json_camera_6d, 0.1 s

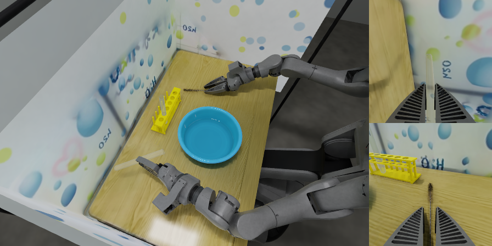R 118 -176 1095, -87 26 42, 0 -85 52, 25. L -156 140 764, -78 -31 55, -27 -63 -73, 18. Camera 861, -1 -52 -85
{"right": {"position": [0.118, -0.176, 1.095], "rotation": [-0.494, -0.453, -0.742, 0.002, -0.854, 0.521], "gripper": 0.025}, "left": {"position": [-0.156, 0.140, 0.764], "rotation": [-0.569, 0.717, -0.403, -0.272, -0.627, -0.730], "gripper": 0.018}}

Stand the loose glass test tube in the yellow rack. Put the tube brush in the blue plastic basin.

{"right": {"position": [0.119, -0.176, 1.097], "rotation": [-0.501, -0.447, -0.741, -0.005, -0.855, 0.519], "gripper": 0.017}, "left": {"position": [-0.156, 0.140, 0.764], "rotation": [-0.569, 0.717, -0.404, -0.270, -0.626, -0.731], "gripper": 0.000}}
